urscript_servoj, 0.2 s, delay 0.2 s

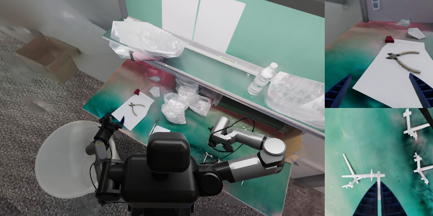R joints 56 -117 -49 -138 98 -69 -75, 248 -364 73, 3 -23 -97, -67 72 -19, 4. L joints 9 13 27 -120 -114 -50 -42, 434 313 82, 92 -28 -27, -29 -96 0, 102. Camera -96 1 1185, 48 -1 -88, 0 -100 1
servoj([0.9732, -2.0501, -0.8555, -2.4137, 1.7169, -1.1974, -1.3021]) # right
rq_move(245) # right
servoj([0.1507, 0.2298, 0.4793, -2.0941, -1.9883, -0.8778, -0.7401]) # left
rq_move(0) # left

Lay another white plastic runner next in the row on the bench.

servoj([0.9627, -2.0409, -0.8643, -2.4210, 1.7061, -1.1994, -1.2617]) # right
rq_move(255) # right
